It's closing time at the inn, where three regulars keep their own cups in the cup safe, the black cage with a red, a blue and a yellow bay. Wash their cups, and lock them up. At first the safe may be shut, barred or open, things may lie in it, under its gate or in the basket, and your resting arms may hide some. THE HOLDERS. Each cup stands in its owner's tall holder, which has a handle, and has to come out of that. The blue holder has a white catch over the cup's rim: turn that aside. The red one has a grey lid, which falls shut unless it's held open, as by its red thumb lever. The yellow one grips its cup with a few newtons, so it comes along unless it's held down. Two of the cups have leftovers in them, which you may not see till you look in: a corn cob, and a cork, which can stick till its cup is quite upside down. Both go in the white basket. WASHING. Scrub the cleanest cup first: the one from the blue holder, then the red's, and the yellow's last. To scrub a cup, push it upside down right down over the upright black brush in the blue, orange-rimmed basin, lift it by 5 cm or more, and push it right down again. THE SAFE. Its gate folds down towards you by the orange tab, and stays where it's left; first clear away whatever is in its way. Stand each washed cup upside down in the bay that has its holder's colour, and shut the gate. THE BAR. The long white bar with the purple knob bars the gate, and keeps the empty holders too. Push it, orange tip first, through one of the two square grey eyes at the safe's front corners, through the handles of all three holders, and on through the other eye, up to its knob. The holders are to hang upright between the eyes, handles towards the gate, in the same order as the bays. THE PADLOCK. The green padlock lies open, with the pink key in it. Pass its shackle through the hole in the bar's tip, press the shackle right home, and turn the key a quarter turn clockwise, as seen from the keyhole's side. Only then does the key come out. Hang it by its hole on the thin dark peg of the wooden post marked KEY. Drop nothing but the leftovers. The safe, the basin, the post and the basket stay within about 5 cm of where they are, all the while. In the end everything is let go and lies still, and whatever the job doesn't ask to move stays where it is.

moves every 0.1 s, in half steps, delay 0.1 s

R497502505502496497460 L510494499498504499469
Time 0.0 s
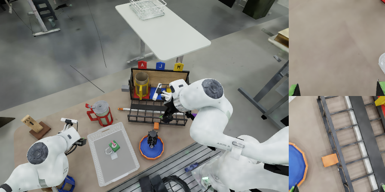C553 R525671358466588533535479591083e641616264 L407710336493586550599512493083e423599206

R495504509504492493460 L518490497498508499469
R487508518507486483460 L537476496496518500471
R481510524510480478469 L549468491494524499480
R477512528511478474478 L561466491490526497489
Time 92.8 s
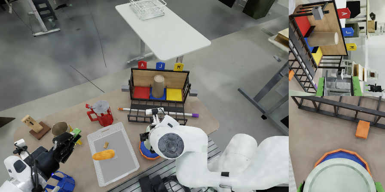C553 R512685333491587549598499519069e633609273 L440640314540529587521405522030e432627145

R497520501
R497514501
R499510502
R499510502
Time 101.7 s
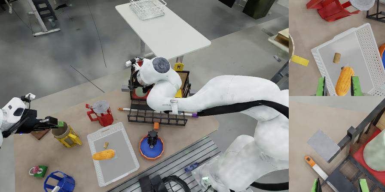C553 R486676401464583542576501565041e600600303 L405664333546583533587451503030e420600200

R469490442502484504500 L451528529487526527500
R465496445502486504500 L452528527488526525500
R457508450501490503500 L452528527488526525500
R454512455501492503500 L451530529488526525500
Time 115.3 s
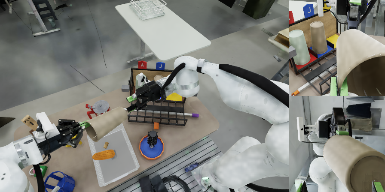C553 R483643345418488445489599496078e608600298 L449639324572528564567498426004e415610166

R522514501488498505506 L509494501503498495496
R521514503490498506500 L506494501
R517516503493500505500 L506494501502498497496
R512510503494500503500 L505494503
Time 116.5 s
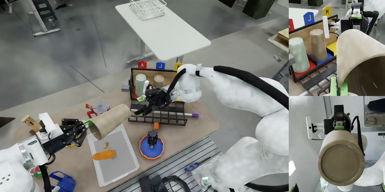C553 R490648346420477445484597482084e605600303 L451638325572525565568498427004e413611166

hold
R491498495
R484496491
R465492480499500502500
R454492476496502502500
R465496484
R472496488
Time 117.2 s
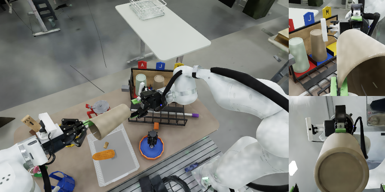C553 R482647341420475446482597481084e604600303 L451638325572525565568498427004e413611166

R476492490
R471492483
R476496486
R488498497
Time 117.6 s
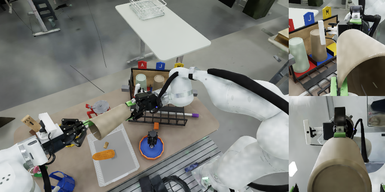C553 R478645338420475446482597481084e603600303 L451638325572525565568498427004e413611166

R489498496
R487498495
R484496491
R485496494
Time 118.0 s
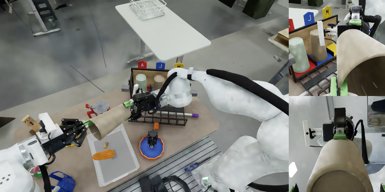C553 R476645337420474446482597481084e603600302 L451638325572525565568498427004e413611166

R487498495
R490498497
R492500498
R494500499498500499460
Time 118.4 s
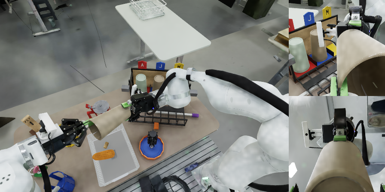C553 R474644336420474446482597481084e603600302 L451638325572525565568498427004e413611166

R496500500498500499460
R497500501500500500460
R497500501500500500460
R497500501500500500460
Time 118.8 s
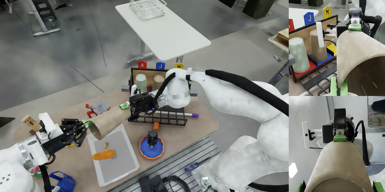C553 R474644336420474446482596481070e603600302 L451638325572525565568498427004e413611166

R497500501500500500460
R498500499500500500460
hold
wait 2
L501500498500500500526
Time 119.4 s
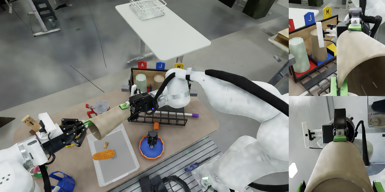C553 R474644336420474446482596481070e603600302 L451638325571525566568498427004e413611166

L501500498500500500526
L501500498500500500525
L498500499502500501516
R502500504 L491498492502500501508
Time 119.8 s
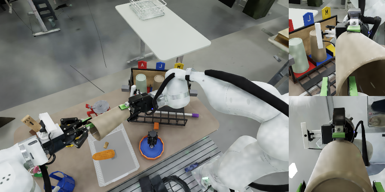C553 R474644336420474446482597481070e603600302 L452638325572524565568498426026e413611165

L483496485
L469494473
L461494463496502502500
R504500500503500495490 L464510470491504511470
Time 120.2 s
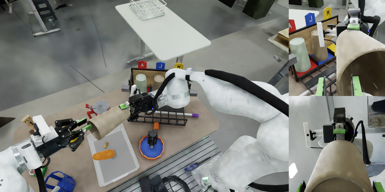C553 R474644336420474446482596481070e603600302 L447636321572524566568499427030e414612163

R508502498508502491490 L474528480487506518470
R518500497514504480490 L487548499483506525472
R523500492518504473490 L492556509480508530481
R526500494520504470490 L495560513478508534490
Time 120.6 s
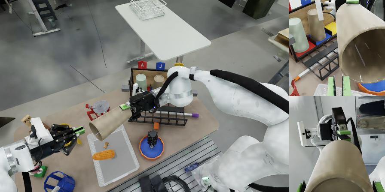C553 R477645336416489446494599490070e608600296 L443645318569543558564502423001e417612163

R525502493520506470490 L493560512478508534500
R526506494523506469490 L492560509479508532500
R527504493523506469490 L492560509477510531500
R526502494523506469490 L490558510477508531500
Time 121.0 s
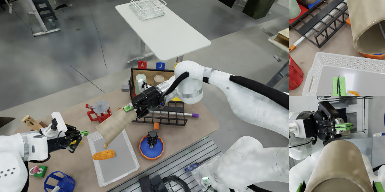C553 R482645335415517450516599506070e617602285 L442658320559566545558504419000e421606173

R525502496523506469490 L488558512479508532500
R525502496521506468490 L492558509481508533500
R527500497521506468490 L492560509479508532500
R527500497523506469490 L491558511479508532500
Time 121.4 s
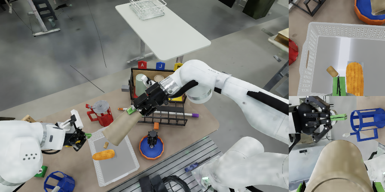C553 R488646334420543457538590521070e622605276 L441671322544584531552504414000e424602184

R524500498523506469490 L488558512478508534500
R525500496523508469490 L488558512478508534500
R526500499523508469490 L491556511479508532500
R527498497523506469490 L490554510480508530500
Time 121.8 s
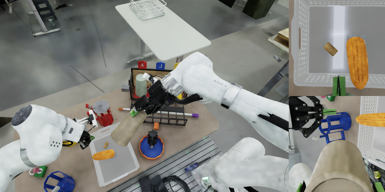C553 R493646333429563468555577532070e623607269 L440682324527595517546503411000e426600195

R528498496521506468490 L490552510482506531500
R527498497523506469490 L491536508487504522500
R529498498523506469490 L493524508491502516500
R527498497523506469490 L492508502496502507500
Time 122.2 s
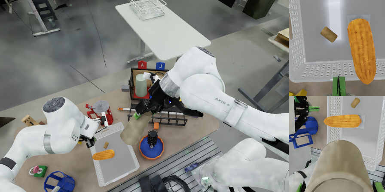C553 R499646333448584485574554541070e621609263 L438692326509599504541500409000e427599206

R528498500523506469490 L496502500
R527498497523506469490
R528498496523506469490 L496500500
R527498497523508469490
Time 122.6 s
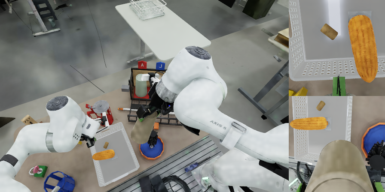C553 R505646332468595501585528545070e618610260 L438693326508600504541500409000e427599207

R526498499523508472490
R524504498520506474490
R523512497519504476490
R512532500512502484490
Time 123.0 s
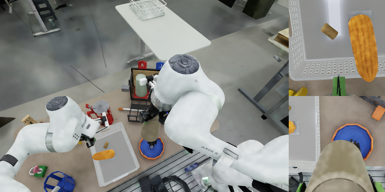C553 R510647332486598514589506544070e616612257 L438693326508600504541500409000e427599207

R504548500507502492490
R501564503
R500568500
R498568496
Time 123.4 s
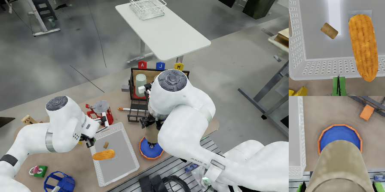C553 R512660332492598518590499544070e616613255 L438693326508600504541500409000e427599207

R498566499
R496568500
R497568498e502512485
R498564499e502510485
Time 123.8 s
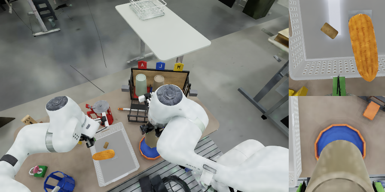C553 R512672332492598518590499544070e617614254 L438693326508600504541500409000e427599207

R499556502
R497540501
R496532500
R497526498
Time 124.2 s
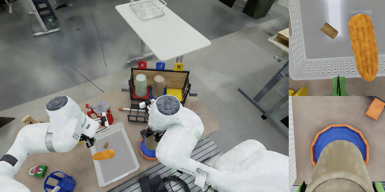C553 R512683332492598519590499544070e617615253 L438693326508600504541500409000e427599207

R497526501
R496522500
R497518498
R497512498
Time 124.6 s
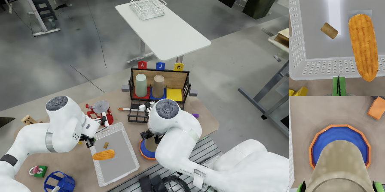C553 R512688332492598519590499544070e616615253 L438693326508600504541500409000e427599207

R498512499
R496512500
R497516501
R496512500
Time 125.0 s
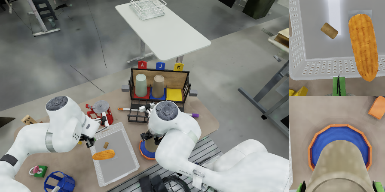C553 R512690332492598519590499544070e616614253 L438693326508600504541500409000e427599207

R498506499
hold
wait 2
R498506499
R498512499
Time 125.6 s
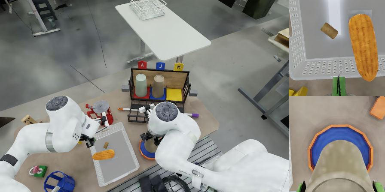C553 R512691332492598519590499544070e616614253 L438693326508600504541500409000e427599207

R500512500
R500500500
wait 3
L501508498
L501518498
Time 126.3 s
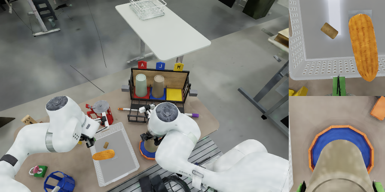C553 R511692332491598519590500544070e616614253 L438693326508600503541500409000e427599207

L501540498
L502554501
R500484500 L503564499
R500468500 L503562499
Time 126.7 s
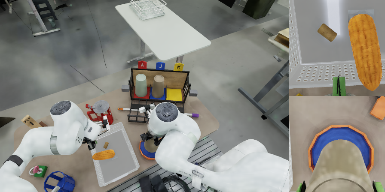C553 R511691332491598519590500544070e616614253 L438703325508600503541500409000e427600210

R500444500 L501558498
R503430499 L500556500
R504444500 L502538501
R504460500 L505536496
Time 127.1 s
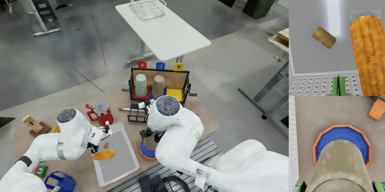C553 R511680331491598519590500544070e617615253 L438713325508600503541500409000e426600214

R503470502 L506540490
R502486501 L509540480
R503510502 L514528476
R502544504 L518506469
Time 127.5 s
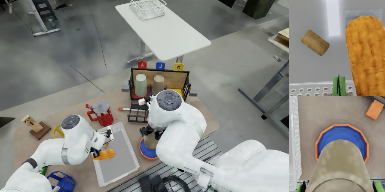C553 R512677331492598518590499543070e617615253 L439721322508600503540500409000e427600215

R497556501 L518504462
R498560499 L516504461
R498552499 L516502468
R497534501 L512500479
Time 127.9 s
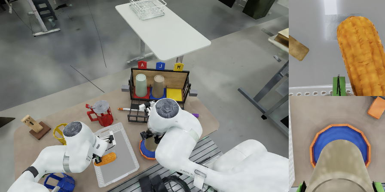C553 R512689332492598519590499544070e616615252 L443722315508600503540500409000e428600209

R497520501 L511500477
R498514499 L512502475
R498514499 L512500475
R498508499 L510500483
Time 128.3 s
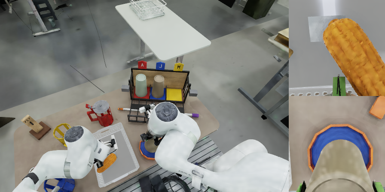C553 R512692332492598519590499544070e616614253 L445722310508600503540500408000e428599205

R501508498 L506502485
R501508498 L509502484
R501508498 L509500484
R501508498 L504498489
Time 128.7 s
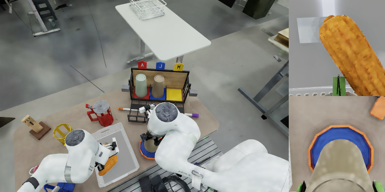C553 R512692332492598519590499544070e616614253 L447722308508600503540500409000e428600203

R501508498 L504500489
R501508498 L505500487
R501508498 L506500490
R501508498 L503500495
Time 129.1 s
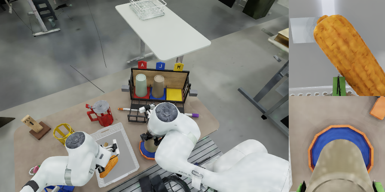C553 R512692332492598519590499544070e616614253 L447722306508600503540500408000e428600201

R501508498
R501508498
R501508498
R501508498
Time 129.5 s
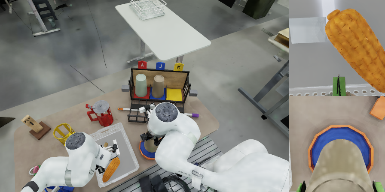C553 R512692332492598519590499544070e616614253 L447722305508600503541500409000e429600200

R501508498
R501508498
R501508498
R501508498
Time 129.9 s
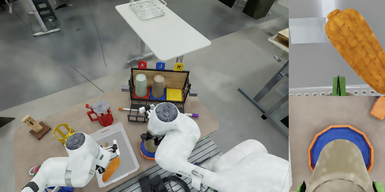C553 R512692332492598519590499544070e616614253 L448722305508600504541500409000e429600200

R501508498
R501508498
R501490498 L499482502
R501474498 L500466500
R500432500 L497430501
R502402501 L495408501
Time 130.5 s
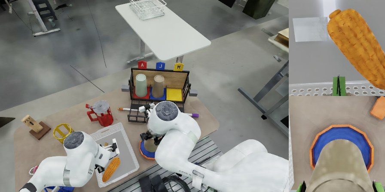C553 R511686332491598519590500544070e616615253 L448715306508600504541501409000e429600196

R503386499 L477400512499506495531
R504386500 L461408519498512492531
R503386502 L440422535498516487529
R503386502 L436424539497520485521
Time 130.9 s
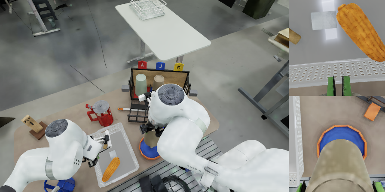C553 R511662331491598519590500544070e616614253 L440695310514599504534499406019e427601192

R506410510500504500490 L437446540496518486512
R510430519500508500490 L442466536498516487500
R507460516 L467484525498512492500
R512476530500510500490 L461492524499512490500
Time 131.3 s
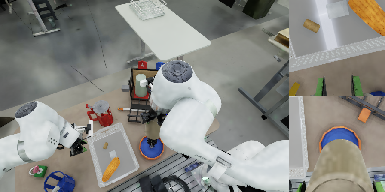C553 R512648334491598519591500541070e614612256 L430687316522598501523496403031e424600198

R523486548500520500490 L451496529499514490500
R532492565500524500490 L437500537498516487500
R528494563501522498490 L439500536498518487500
R528494560501522498490 L446498538498516487500
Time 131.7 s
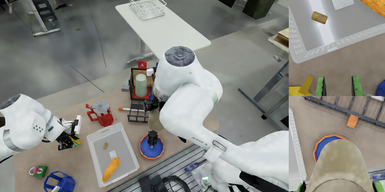C553 R518645346495598520597500525070e610610258 L418686324531595498510495401031e421600210

R528494560500524500490 L440498535498516487500
R528496563500524500490 L439500536498518487500
R528502560500524500490 L442498536498516487500
R524512558500522500490 L442498536498516487500
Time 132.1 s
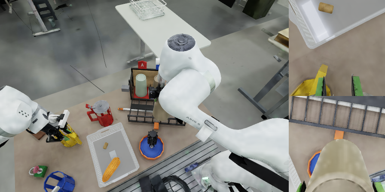C553 R523645357499598520600500509070e606609261 L407686330538592494498494400031e417601222

R525520556502520501490 L440498535498518487500
R525530556503520499490 L439500536498518487500
R524534554503520499490 L439500536498516487500
R522534554500522500490 L442502536498516487500
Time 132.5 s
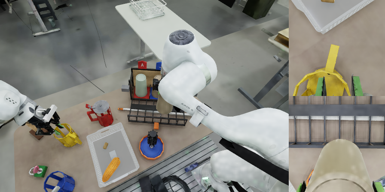C553 R529651370502598521600499491070e602607265 L393687338546588488484496401031e411608239

R522534557500522500490 L443504534498516487500
R523534555502520501490 L447520532497514489500
R523534553503520499490 L448530530499514490500
R524534554503520499490 L452538527499514490500
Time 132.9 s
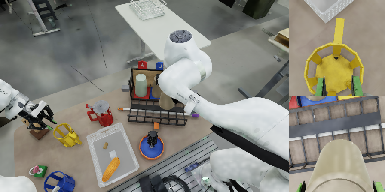C553 R535658381505598520597500475070e598605271 L382691345552583483472498404031e403618254

R523534555501520498490 L452538527498514492500
R523534555500520500490 L456538528498512492500
R522534554502520501490 L459538527498512492500
R522532554503520499490 L468528519499510495500
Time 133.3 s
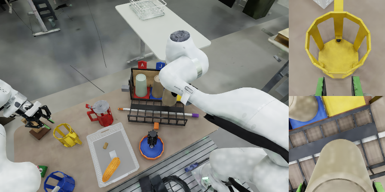C553 R540665393508598518592500460070e595603278 L373699350556580478463500407031e395631264

R523534555501520498490 L477518512498506496500
R523534555501520498490 L493502505
R522532557502520501490
R522532554503520499490
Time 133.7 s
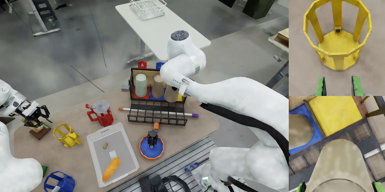C553 R545673404511598517584500446070e594602287 L370701352557578476461501408031e391639268

R522532554501520498490
R523532555501522498490
R522532557500522500490
R522532554503520499490
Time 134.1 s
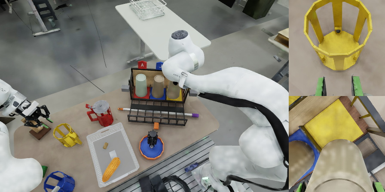C553 R550679414514598515576499434070e594601297 L371701352557578476461500408031e391639268

R521534556503518499490
R518538545501516498490
R512538535500512500490
R504526521501506498490
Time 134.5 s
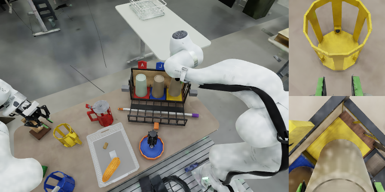C553 R555688424516598513565499424070e596601308 L371701351557578476461500408031e391639268

R502522508
R499522502
R501526503502502501490
R501522505
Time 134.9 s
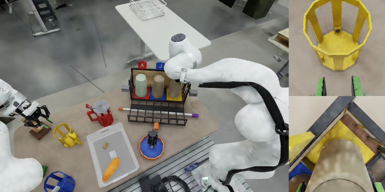C553 R555692425516598513565499424070e596601312 L371701351557578476461500408031e391639268

R502516504
R501510503
R500512500
R499514502
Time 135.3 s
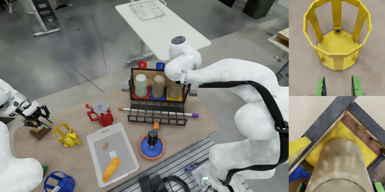C553 R555696426516598513564499423070e597602313 L371701351557578476461500408031e391639268

R499516502
R499512502
R500506500
R498500499
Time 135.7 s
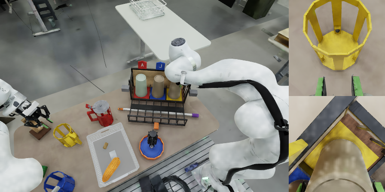C553 R555698426516598513564499423070e597602314 L371701351557578476461500408031e391639268

R497500501
R499500502
hold
hold
hold
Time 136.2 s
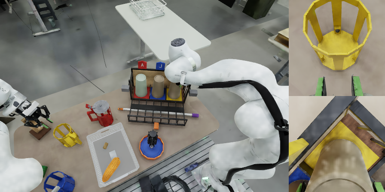C553 R555698426516598513564500423070e597602314 L371701351557578476461500408031e391639268

R500500500500500500514
R500500500500500500514
R500498500500500500514
R500500500500500500508
